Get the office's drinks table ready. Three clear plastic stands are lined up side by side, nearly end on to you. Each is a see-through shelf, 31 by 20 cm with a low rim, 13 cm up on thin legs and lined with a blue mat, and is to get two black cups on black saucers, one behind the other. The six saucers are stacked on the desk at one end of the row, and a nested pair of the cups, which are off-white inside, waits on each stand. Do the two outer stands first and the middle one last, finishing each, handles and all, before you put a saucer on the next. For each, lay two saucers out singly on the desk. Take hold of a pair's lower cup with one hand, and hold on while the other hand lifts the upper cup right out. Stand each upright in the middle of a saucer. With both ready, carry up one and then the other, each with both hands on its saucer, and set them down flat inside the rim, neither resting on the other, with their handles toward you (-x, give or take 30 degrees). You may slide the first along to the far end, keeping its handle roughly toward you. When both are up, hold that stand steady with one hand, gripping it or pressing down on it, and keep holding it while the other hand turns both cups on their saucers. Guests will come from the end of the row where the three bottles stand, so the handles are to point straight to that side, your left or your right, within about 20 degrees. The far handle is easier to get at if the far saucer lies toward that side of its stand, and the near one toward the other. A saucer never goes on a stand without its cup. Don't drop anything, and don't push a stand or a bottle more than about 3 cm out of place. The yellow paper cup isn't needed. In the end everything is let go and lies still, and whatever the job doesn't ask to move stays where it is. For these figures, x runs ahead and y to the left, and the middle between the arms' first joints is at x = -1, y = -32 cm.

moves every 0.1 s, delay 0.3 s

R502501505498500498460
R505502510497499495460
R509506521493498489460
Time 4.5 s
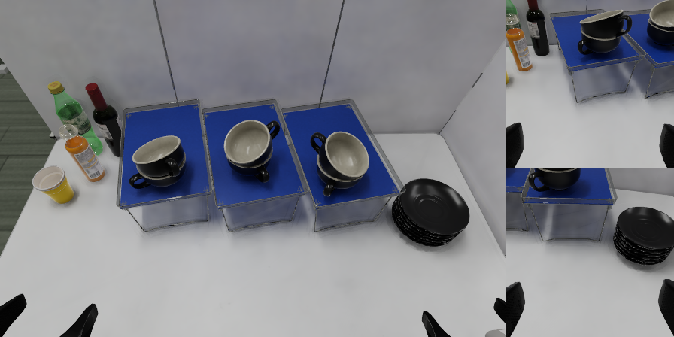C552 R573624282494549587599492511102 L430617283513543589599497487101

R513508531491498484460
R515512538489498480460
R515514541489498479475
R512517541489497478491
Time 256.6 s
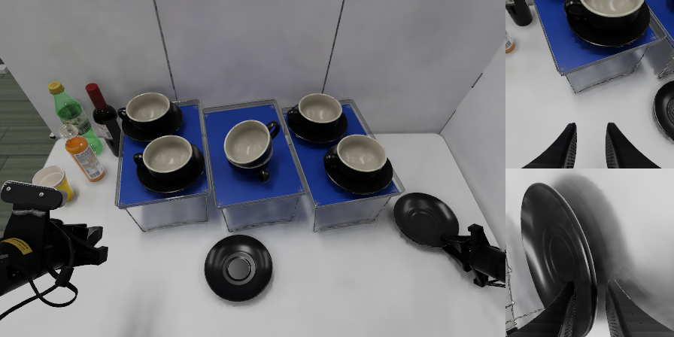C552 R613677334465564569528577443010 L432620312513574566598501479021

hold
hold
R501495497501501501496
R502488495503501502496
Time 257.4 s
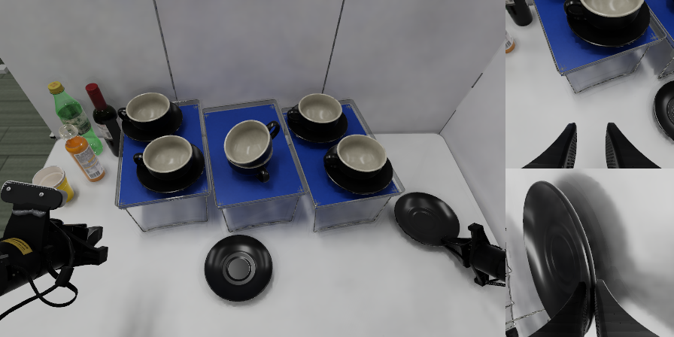C552 R614675334466563570528578444005 L432620312513574566598501479021

R493482501507498503497
R493484501506498503497
R494485501506498502497
R494485502506498502497
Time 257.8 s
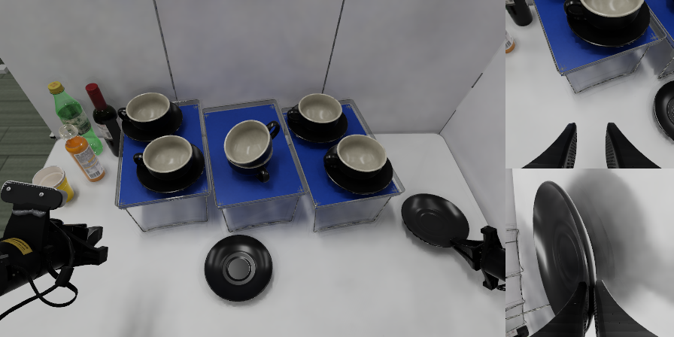C552 R615672331465560572525580446004 L432620312513574566598501479021

R495487502505498502497
R496491502504498501497
R498495501
hold
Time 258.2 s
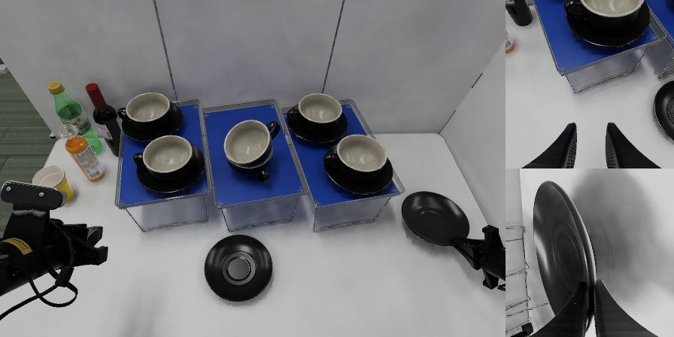C552 R614670332464557573525582448004 L432620312513574566598501479021

hold
hold
hold
R501501492500499499497
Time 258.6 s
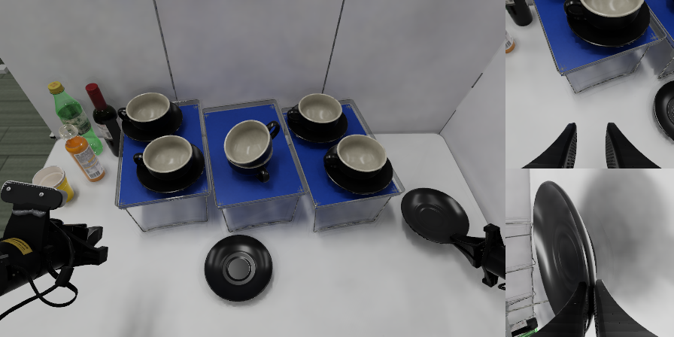C552 R613668332462555574525583451004 L432620312513574566598501479021

R501501484501498498497
R497500471501496497497
R492500462502493496497
R488500459502492495497
R478500463502489495497
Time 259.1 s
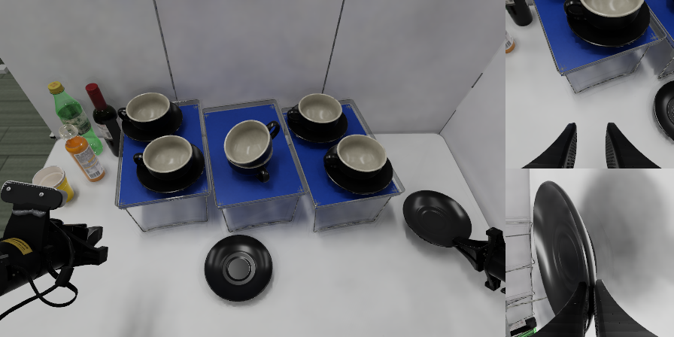C552 R614668328463555575526584452004 L432620312513574566598501479021

R469500469501487496497
R462500472501486497497
R470501480501489498497
R467501486500488499497
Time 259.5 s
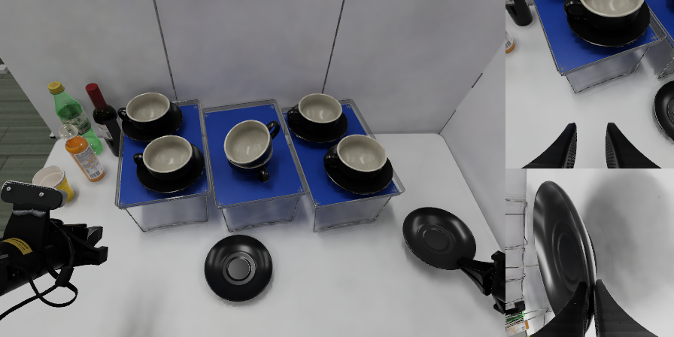C552 R610667317460555573534583456004 L432620312513574566598501479021

R463501491499486500497
R455500492499484500497
R463501493499487500497
R462502494498486500497
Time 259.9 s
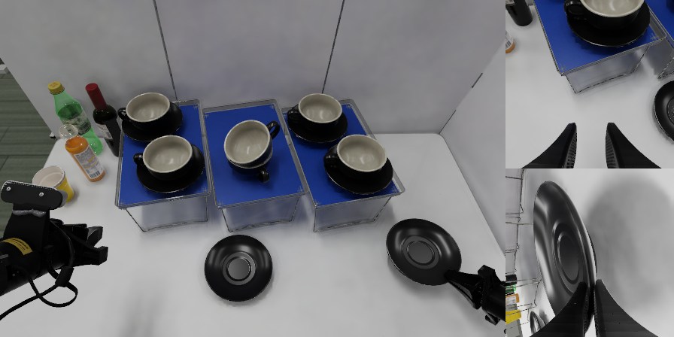C552 R599667311452556567542582462004 L432620312513574566598501479021

R460502495497484500497
R456502495496483500497
R454503495495482500497
R454504495493482499497
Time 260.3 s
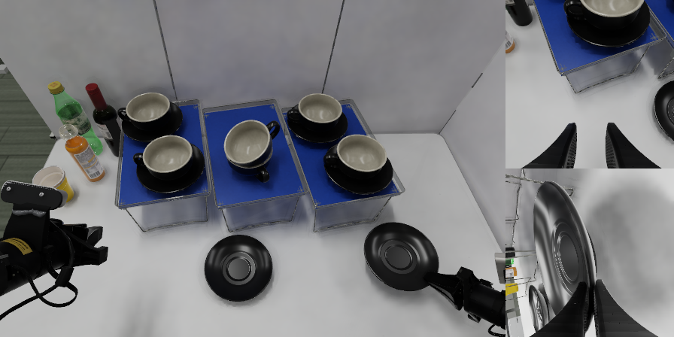C552 R588666310443556561547582468004 L432620312513574566598501479021

R459504496493484499497
R460506499493484499497
R459507503493484498497
R461507506493485498497
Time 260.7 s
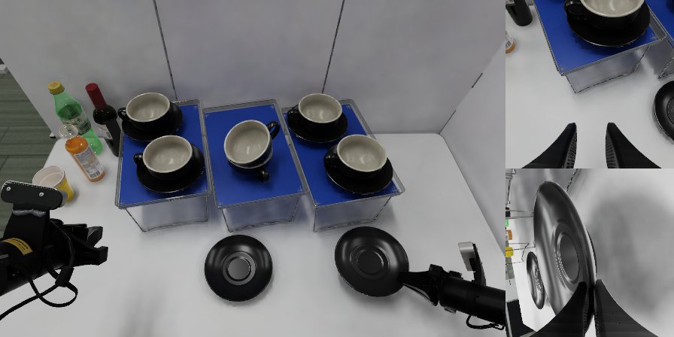C552 R571665309432558544554581477004 L432620312513574566598501479021

R463509511493487497497
R463511513493488497497
R474519511495492497497
R486525508496496498497
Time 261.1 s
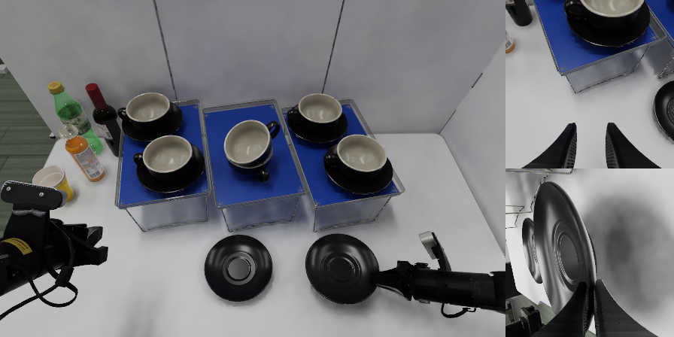C552 R559666310426561528558579483004 L432620312513574566598501479021

R496528506
R501528505
R502521504
R501514503
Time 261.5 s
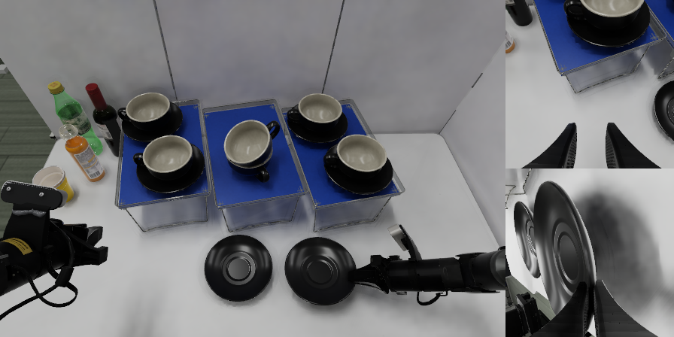C552 R550671312424562517560578485004 L432620312513574566598501479021

R502511502499500497497
R503511502499500496497
R503510501498500496514
R504510501498500496511
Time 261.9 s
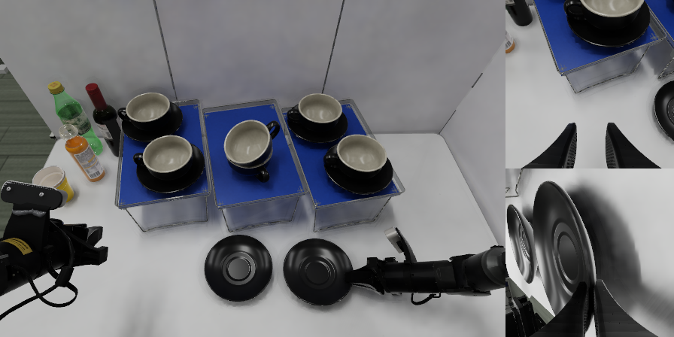C552 R549674313423561518559579486004 L432620312513574566598501479021

R504510501498500496508
R503508500498500497500
R502505500
R501504499
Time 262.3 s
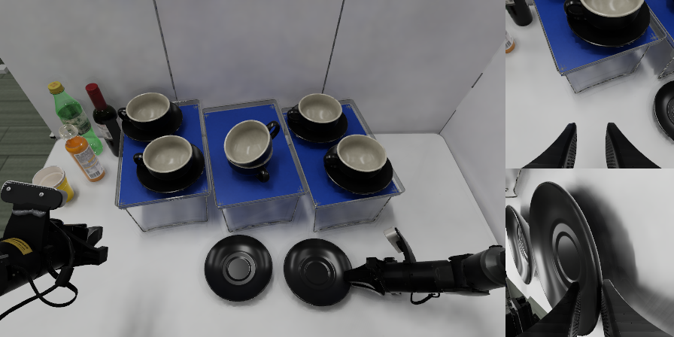C552 R549675313424562518560578486015 L432620312513574566598501479021

R506497498
R510492497
R516485495
R519479495
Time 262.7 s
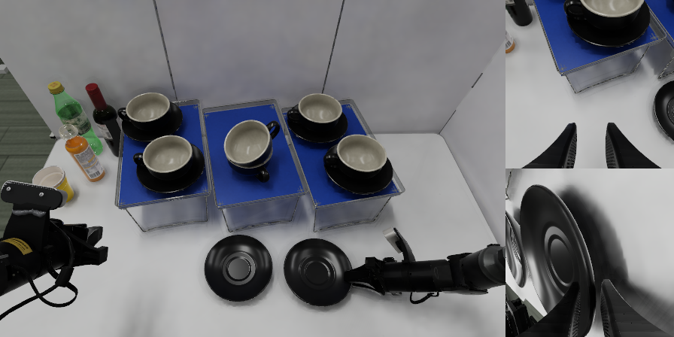C552 R550677313425564517562577484015 L432620312513574566598501479021

R514482496
R507488496
R502493497
R500494499
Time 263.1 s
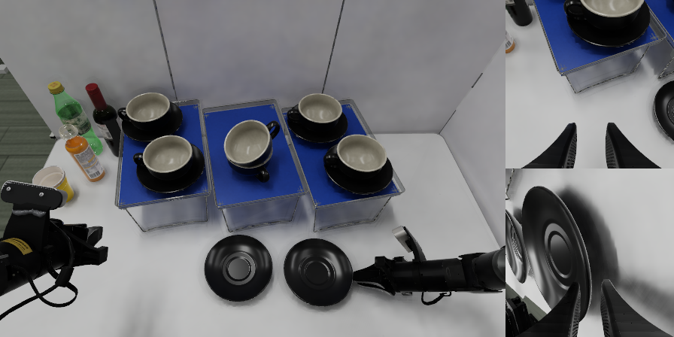C552 R555673312426565517563576484015 L432620312513574566598501479021

R500494500
R500495499
R500496499
R500498500
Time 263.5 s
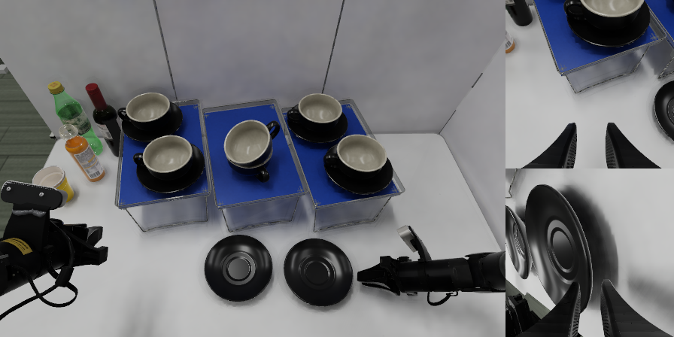C552 R556672312426565517563576484015 L432620312513574566598501479021

hold
hold
hold
R499494502503500498522 L505499505499500499507
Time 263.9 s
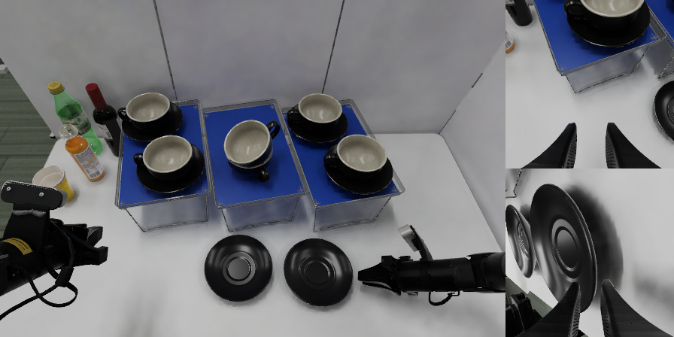C552 R556671312425564517562577484015 L432620312513574566598501479021

R499487503505499496522 L509499510498500498507
R494477506509498493512 L518496520498500496500
R489472508511498491500 L525495529497499494500
R488475508510498491500 L524494528498499494500
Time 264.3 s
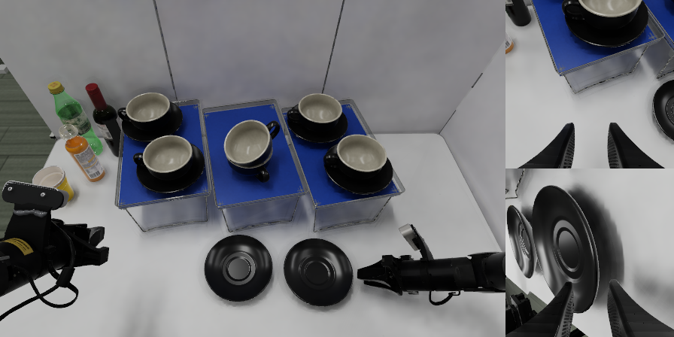C552 R556669313426564520563576487036 L434620312514575565598500478027

R485477510510499490500 L526495528497498494500
R482477512511499490500 L529495529497499494500
R482477514512499490500 L529495529497498494500
R481476517514499490500 L530496529498498494500
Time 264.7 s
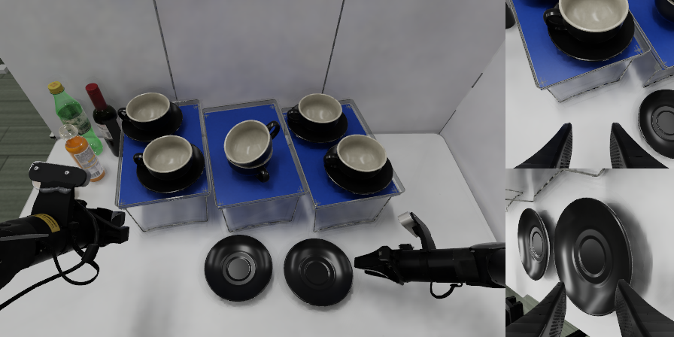C552 R552659315431568525570572499037 L441619320518576562597494478028

R479476518515500489500 L532496529497498495500
R480477518514500490500 L531496527498498495500
R478477519515501490500 L532496528498498495500
R477477519516500490500 L534497528498498495500
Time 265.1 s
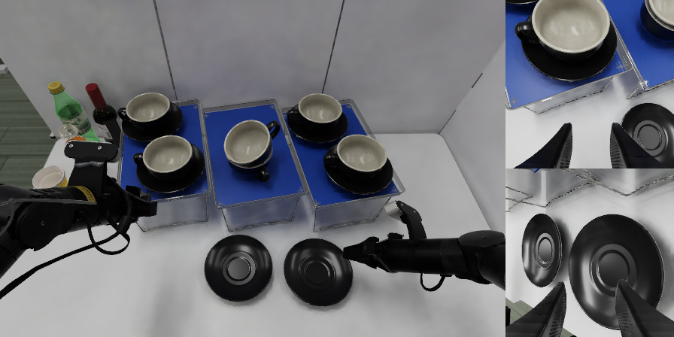C552 R546652317436571531576564510037 L450619327521578558597489480028

R478479519515500491500 L532497526498498495500
R479479520516500491500 L533497526498497495500
R477479521517500491500 L535498527498497495500
R479480520517501492500 L533498525498497496500
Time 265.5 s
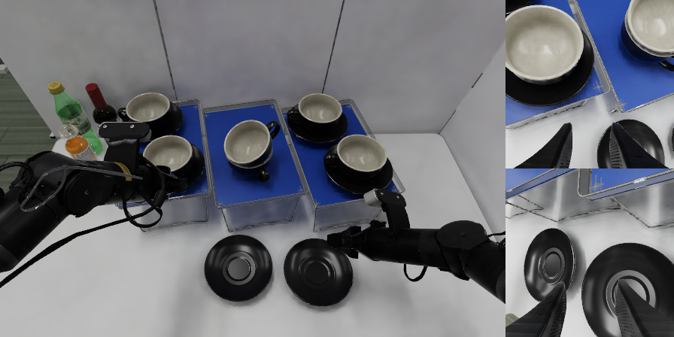C552 R537645321442571540581554522037 L461619336524579556597484481028

R478481522518501493500 L533499524497497496500
R477482523519501493500 L534500524497497496500
R477484524518500493500 L532501522497497497500
R477489526517500493500 L533502522497497497500
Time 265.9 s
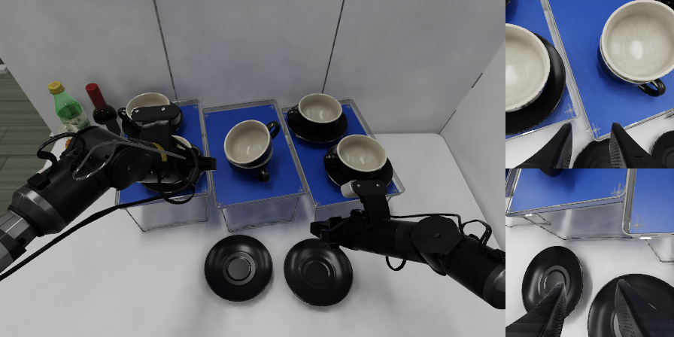C552 R529639326447569550585542532037 L472619344527579555596478484028

R476491529518500493500 L534503522497497496500
R477493528517500493500 L532502521497497496500
R477495531519500493500 L533503520497497496500
R477498531518499494500 L531503519497497497500
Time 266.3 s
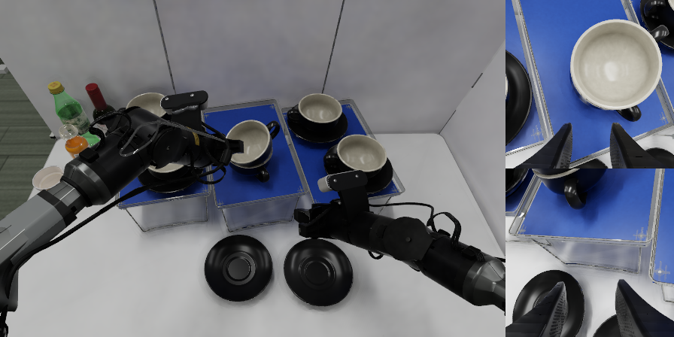C552 R520635332451563561587527542037 L485619353529579554596473488028

R479499529517499495500 L529504517498497497500
R483498523514500498500 L521503513498498498500
R484497520512499498500 L517503510
R486498518511500499500 L514502509499499499500
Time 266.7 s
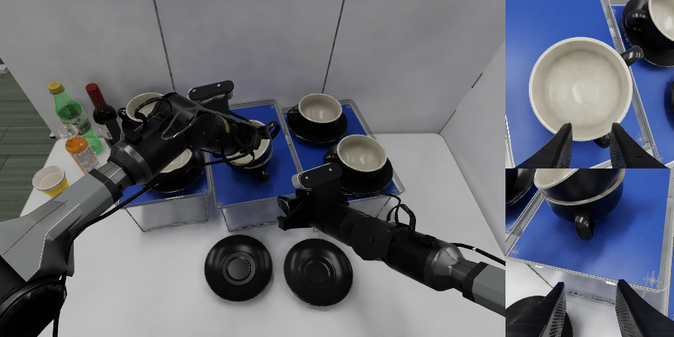C552 R514636340455557569588513546037 L495620359531579553595469491028

R487498516510500499500 L513502508499498499500
R489498514509500500500 L511503506
R490497512508500500500 L509502505499499499500
R491497511508499500500 L507502505
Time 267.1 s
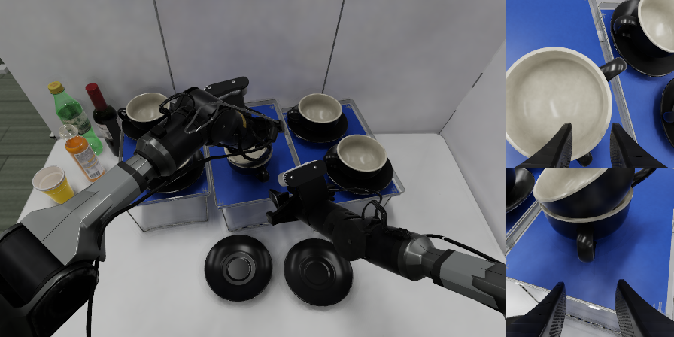C552 R510637345456552573587506548037 L501621363532579553594468492028

R491497511507499501500 L507501505499499499500
R492496509506500501500 L505501503
R493495508506500501500 L505501501
R494495508506500501500 L505501501
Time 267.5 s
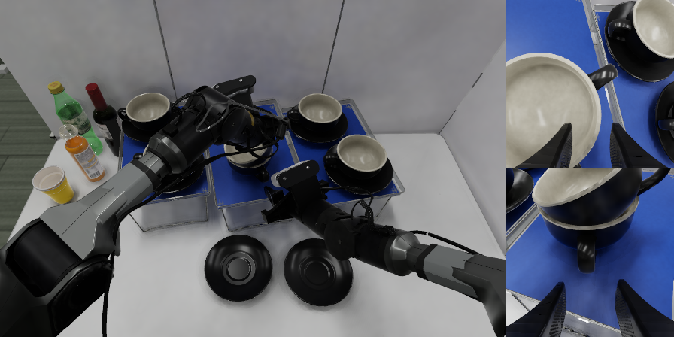C552 R508638348456549575587501550037 L504622365532578553594467493028

R494495507505501502500 L504501501
R495495505504501502500 L503501500
R495494504504501502500
R496494504504501502500
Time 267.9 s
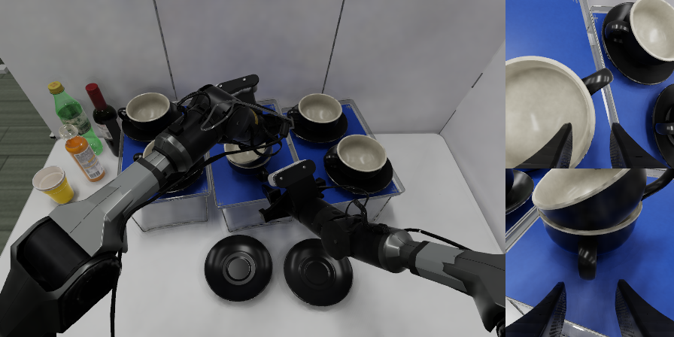C552 R507639349456547576586499550037 L505622366532578553594466494028

R496494504504501502500
R496494504503501502500
R497496503
R499498502
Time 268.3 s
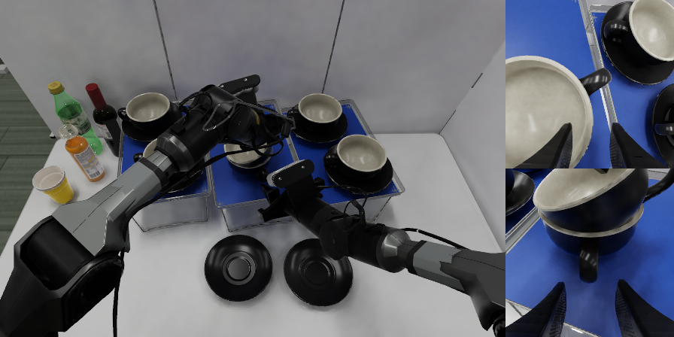C552 R506639350456546577586498550037 L506623366532578553594466494028

hold
hold
hold
hold
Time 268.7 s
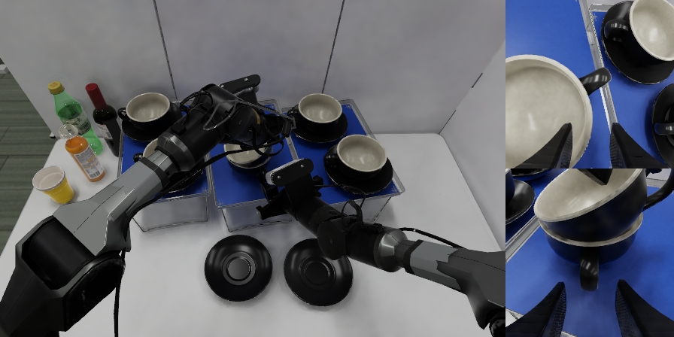C552 R506638350456544578587499550037 L506623366532579553594466494028

R498502502
R496503505 L500501501
R492505510501501499500 L501504504500499500500
R490506514 L503508508
R491506514 L505512511
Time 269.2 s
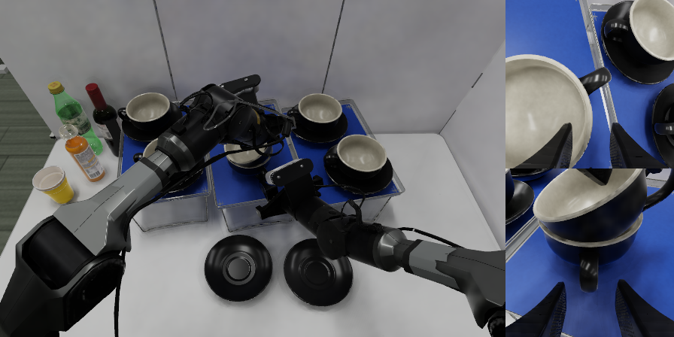C552 R505638351456544578587499550037 L506623366532579553594466494028

R494506512 L505515513
R497503507 L504512511
R499501504 L502507510
L501501507
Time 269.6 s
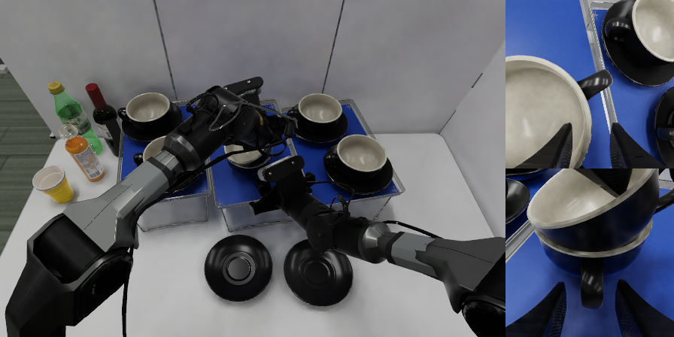C552 R503640355457544579587498549037 L507626367531579552594466495028

L499498506
R500499501500500500464 L498497505
R500499501500500500464 L499497505
R500499500500500500478 L498497505
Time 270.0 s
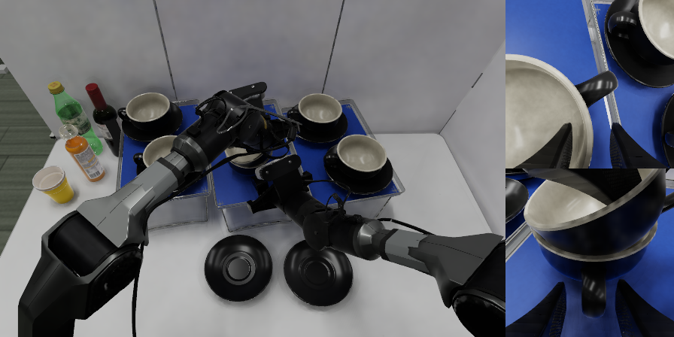C552 R502641356457544579587498549037 L509629369531580551594467495028

R500500500500500500487 L498497504
R500500500500500500487 L498498504
R500500500500500500487 L499498502
L499499501500499500472
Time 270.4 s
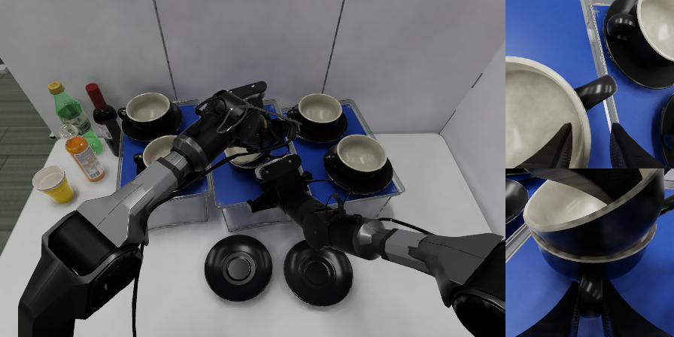C552 R502641356457544579587498549015 L509629369531580552594467495028

L500500500500499500472
L500500500500499500486
L501499500500500500492
L501499500500500500492
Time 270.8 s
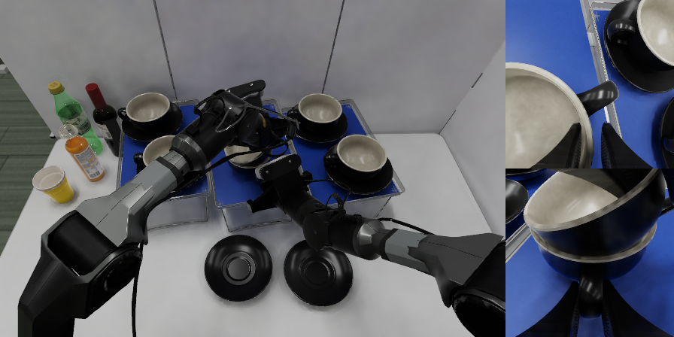C552 R502641356457544579587498549015 L508629370531579553594466496008

L501499500500500500492
hold
hold
L500493499
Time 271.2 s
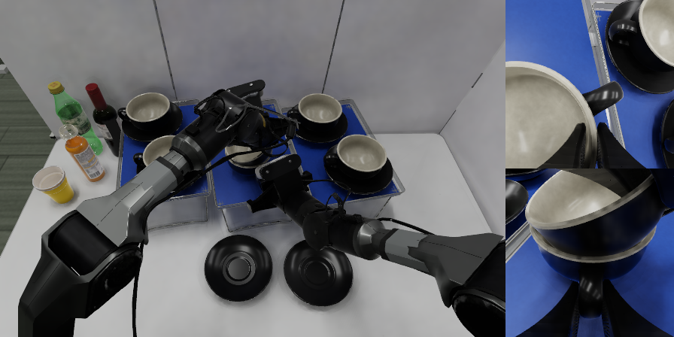C552 R502641356457544579587498549015 L508629370531579553594466496008

L499485499
L498473498502500499492
L498461497503501498493
L501455499504501497494
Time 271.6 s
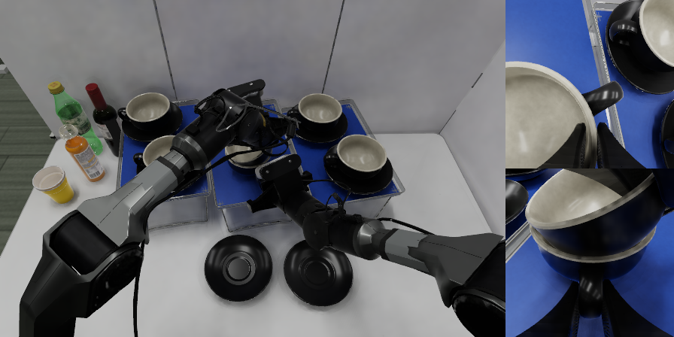C552 R502641356457544579587498549015 L508629370530580552594467497008

L501454501505502497494
L502466500504502497494
R501499500 L504476505505502497494
L505483510505502496494
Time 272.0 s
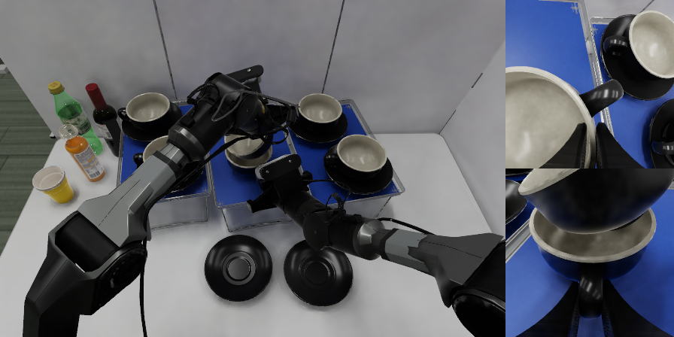C552 R502641356457544579587498549015 L507620371530578554594466497007

L506485512506502496494
R500494499 L503485509505501496494
R500491499 L501485506504501497494
R500489499 L501484504504501497494
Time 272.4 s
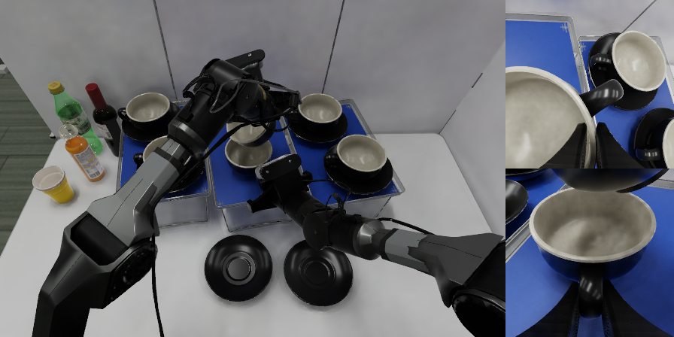C552 R502641356457544579587498549015 L509614374532575557593464495007

R500486499 L500485503503501497494
R500486500 L500487502503501497494
R500484501 L500488500502501498494
R500481501501501503490 L500488500502501498494
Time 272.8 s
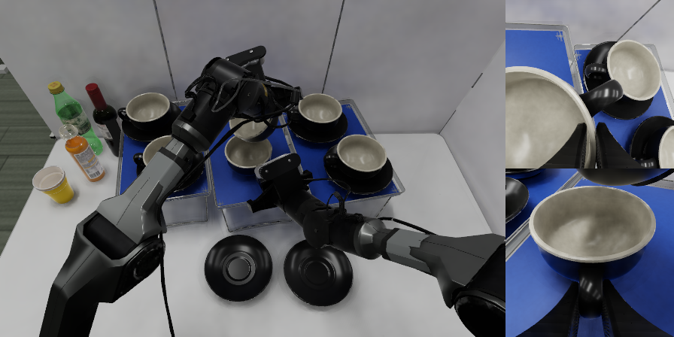C552 R502641356457545578587497549015 L510613376533573559593463494007

R500482501502501503490 L500488499502502498494
R500483502502501503490 L499488499502502498494
R500483503503501503490 L499489499502501498494
R500483503503501504490 L499490499
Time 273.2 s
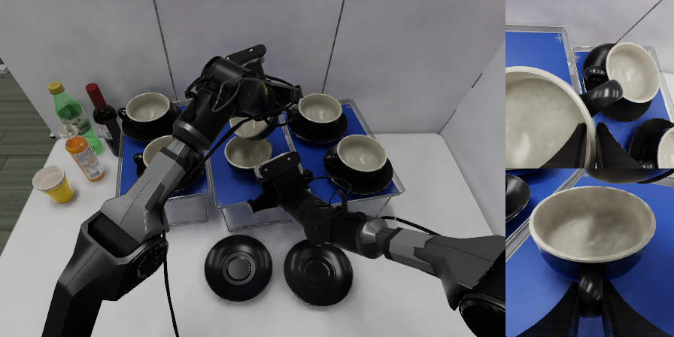C552 R502640355457547577587497550015 L510613377534573559592462494007

R500483503503501504490 L500491500
R500483503503501504490 L500495500
R499485503503501503490 L500498500
R499488503503501502490 L500500500
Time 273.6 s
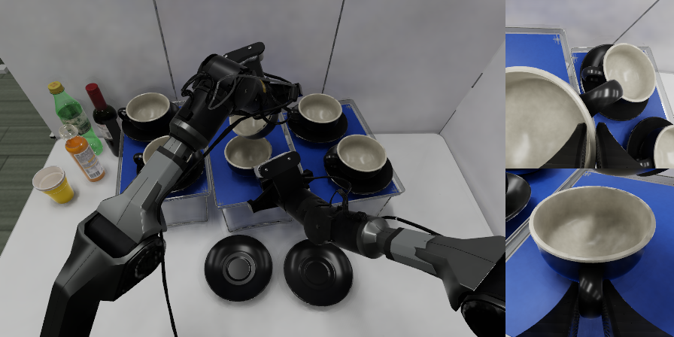C552 R502640355457548577587497550015 L510612377535572560592462493007

R500492503 L500500501
R501496502
R501498502
R501498502 L500503500
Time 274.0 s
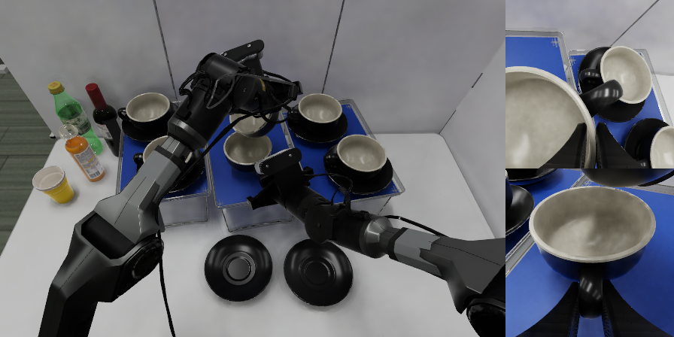C552 R502637355456545578587498550015 L510610377536571560592461492007

R501499501 L500504500
L500504500
L500503500
L500503500
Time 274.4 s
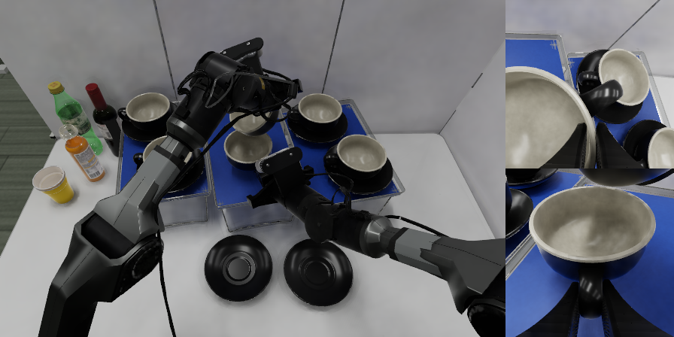C552 R502636356457545578587498549015 L510609377536571561591460492007

L500501500
L500500500
hold
R501499496 L499497497501503501494
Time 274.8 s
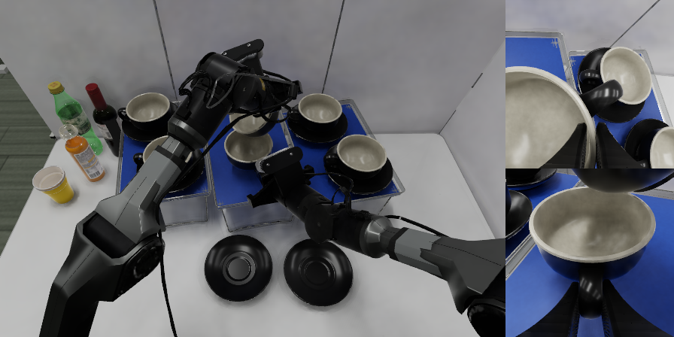C552 R502636356457544579587498549015 L510610377536571560592461492007

R502498491501501501490 L498494494502505502494
R505496480 L495488487504511504494
R507497470502502501490 L493479481506517505494
R509498463502502501490 L491477475507521507494
R510499461503503501490 L491479471507523507494
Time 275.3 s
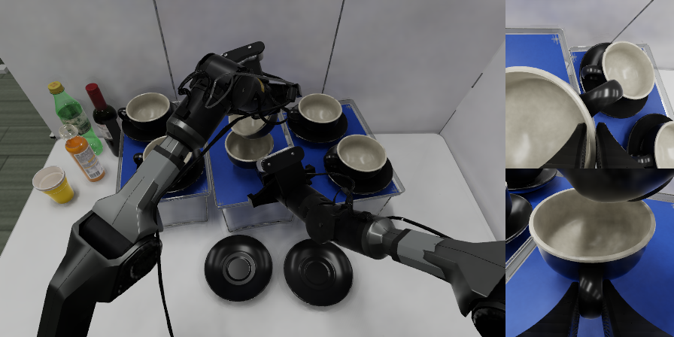C552 R502634355457543580588498548015 L509611375536573558592463489007

R512500461503503502490 L492488467505524508494
R513500461503503502490 L493497464504524509494
R514501461503503501490 L495505462502524509494
R514502460503503501490 L496509460502524509494
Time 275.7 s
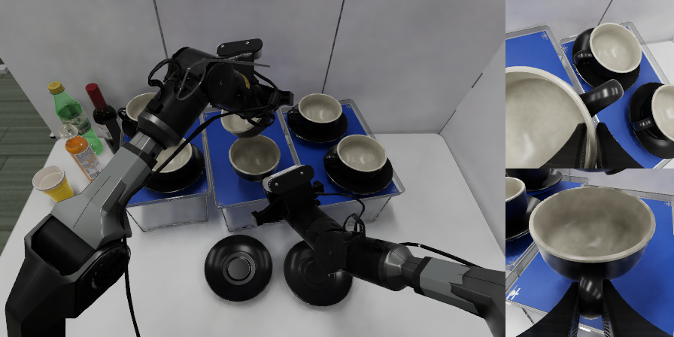C552 R505632344458539582589499546015 L506606367543574552590471466007

R514507461502503500490 L496513459501523508494
R515510463502504500490 L496515458501523508494
R511510474 L498510471501516505494
R511514477500503499490 L499512471502516505494
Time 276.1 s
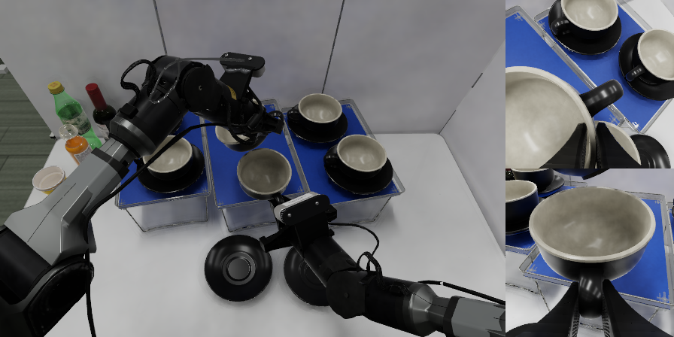C552 R509630331460534585591499542015 L503608355548578540580481443007

R512518476500502499490 L499515467501517506494
R511518479 L500514470501515505494
R510521480499503499490 L501517468501516504494
R510524481498504499490 L500520466502517504494
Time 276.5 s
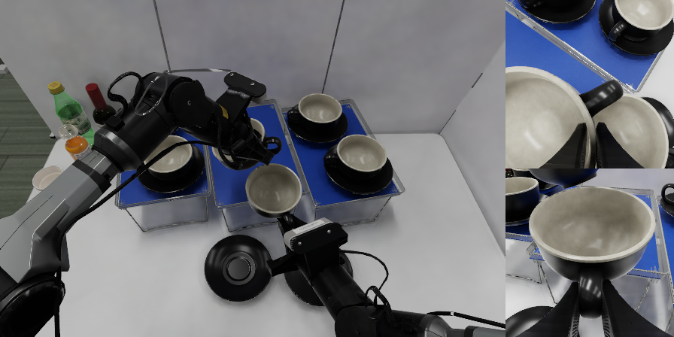C552 R513632321464531588592499538015 L500614343548582530566488426007

R509524483498503498490 L500519467502516504494
R510530484497503497490 L500522467502516504494
R510532485496503497490 L500524466502516504494
R510532486497503497490 L499524468502516504494
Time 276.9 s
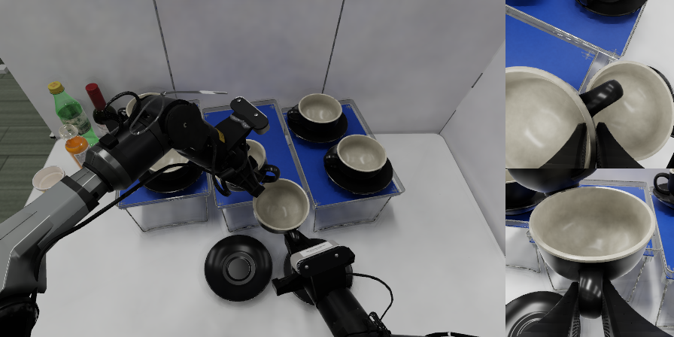C552 R516637315467531589594500535015 L499620333548585522552493415007

R512532487496504496490 L499526467503516504494
R513533487496504496490 L498528468503517504494
R513532488496504496490 L498528469503516503494
R514533489496505496490 L496531472503516504494
